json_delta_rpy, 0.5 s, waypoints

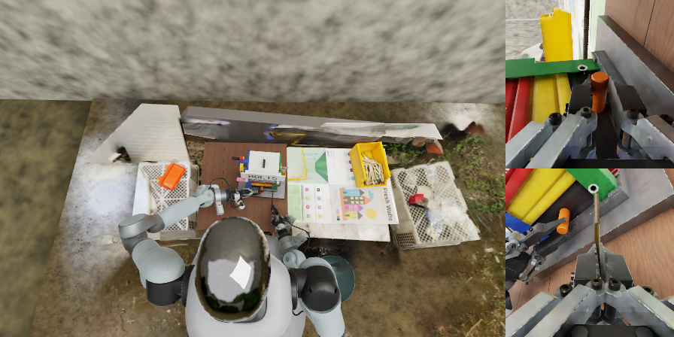R 312 -122 49, 88 30 -35, -4 -70 -71, 3. L 383 -66 48, 19 -95 -24, -2 24 -97, 14. Camera 63 -34 1337, 33 1 -94, 3 -100 0

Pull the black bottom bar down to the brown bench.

{"right": {"position": {"x": 12.6, "y": -1.9, "z": 11.1}, "rotation": {"roll": 0.2, "pitch": -0.6, "yaw": 0.2}, "grip": 0.00}, "left": {"position": {"x": -2.0, "y": 2.9, "z": -9.7}, "rotation": {"roll": 1.4, "pitch": 0.3, "yaw": 0.1}, "grip": 0.00}}
